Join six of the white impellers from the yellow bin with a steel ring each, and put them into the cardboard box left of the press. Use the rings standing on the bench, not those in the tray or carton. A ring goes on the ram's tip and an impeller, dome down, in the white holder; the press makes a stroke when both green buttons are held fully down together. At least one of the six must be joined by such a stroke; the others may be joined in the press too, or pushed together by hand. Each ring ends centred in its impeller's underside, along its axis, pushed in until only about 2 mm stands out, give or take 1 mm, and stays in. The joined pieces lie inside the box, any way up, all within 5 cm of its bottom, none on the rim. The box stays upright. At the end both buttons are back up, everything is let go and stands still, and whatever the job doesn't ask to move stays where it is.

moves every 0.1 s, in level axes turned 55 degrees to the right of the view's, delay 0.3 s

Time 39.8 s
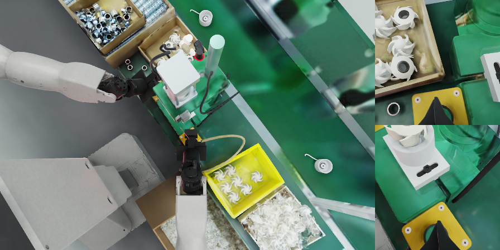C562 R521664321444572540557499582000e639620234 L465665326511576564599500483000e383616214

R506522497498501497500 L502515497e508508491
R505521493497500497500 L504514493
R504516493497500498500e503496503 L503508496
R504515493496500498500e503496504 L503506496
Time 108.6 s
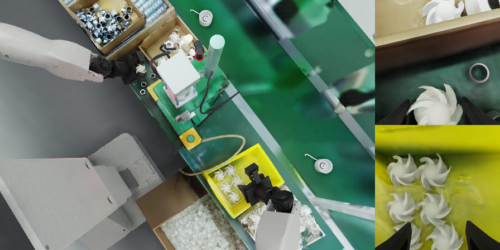C562 R587671338461590482509523597054e656578261 L435685320510581558598500483051e365589218

hold
L501500500500501499514
L501500500500501500508
L500500500500500500507
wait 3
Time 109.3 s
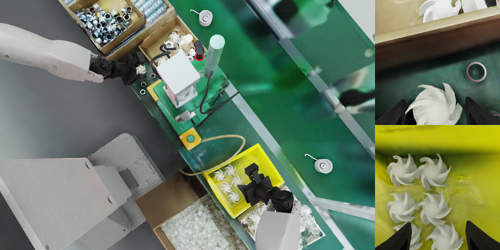C562 R587671338461590482509523597054e656578261 L436685320511581558598500482059e365590218

L498500501
L497500502
L496500501
L498500501
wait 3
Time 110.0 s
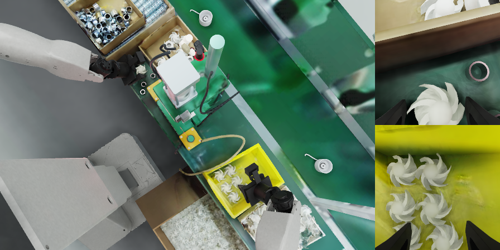C562 R587671338461590482509523597054e656578261 L435686320510581558598500482059e365590218

L500500500500500500495
L500500500500500500495
hold
hold
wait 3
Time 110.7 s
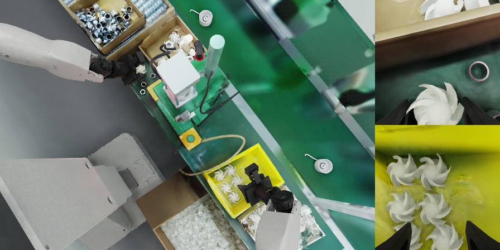C562 R587671338461590482509523597054e656578261 L435686320510581558598500482054e365590218

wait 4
L500500500500500500495
L500500500500500500495
hold
hold
hold
L500500500500500500460
L500500500500500500460
L500500500500500500460
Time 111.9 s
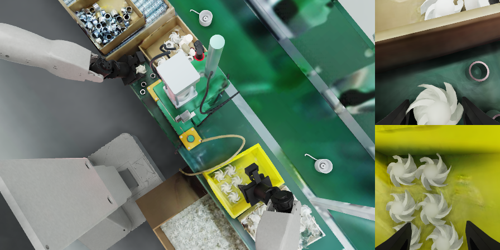C562 R587671338461590482509523597054e656578261 L435686320510581558598500482052e365590218

hold
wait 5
L499500500500500500514
L500500500500500500511
L500500500500500500510
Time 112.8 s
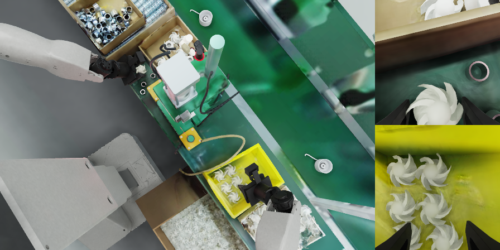C562 R587671338461590482509523597054e656578261 L435686320510581558598500482051e365590218

hold
hold
hold
hold
